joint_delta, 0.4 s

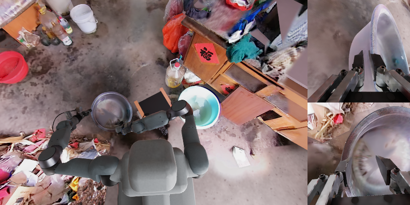R joints 4 90 -89 88 41 -23 8, 310 306 221, 17 71 -69, 86 23 45, 45. L joints 26 -14 50 -61 -99 10 37, 481 521 218, 63 -40 -67, -8 -89 45, 10. Camera 58 -11 1569, 31 -1 -95, -6 -100 -1

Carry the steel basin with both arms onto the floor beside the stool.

R515444539611494433505501 L515486502507474480477490
